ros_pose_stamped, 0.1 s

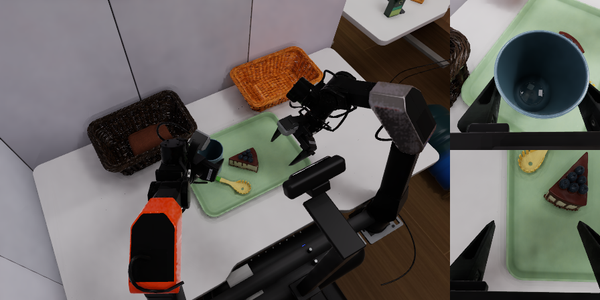R 257 -130 123, 0 67 -75, 100 -1 -1, 91. L 338 71 129, 42 -75 -51, -87 -49 0, 70. Camera -119 271 970, 46 -25 -85, -48 -88 0
right_pose: {position: {x: 0.2574, y: -0.1301, z: 0.1231}, orientation: {x: -0.665, y: -0.657, z: -0.249, w: 0.255}}
right_gripper: {position: 0.0911}
left_pose: {position: {x: 0.3381, y: 0.0713, z: 0.1292}, orientation: {x: 0.749, y: -0.439, z: 0.429, w: 0.250}}
left_gripper: {position: 0.0702}

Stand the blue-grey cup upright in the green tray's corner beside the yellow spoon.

right_pose: {position: {x: 0.2575, y: -0.1300, z: 0.1230}, orientation: {x: -0.665, y: -0.657, z: -0.248, w: 0.255}}
right_gripper: {position: 0.0924}
left_pose: {position: {x: 0.3098, y: 0.0800, z: 0.1267}, orientation: {x: 0.749, y: -0.437, z: 0.431, w: 0.250}}
left_gripper: {position: 0.0294}
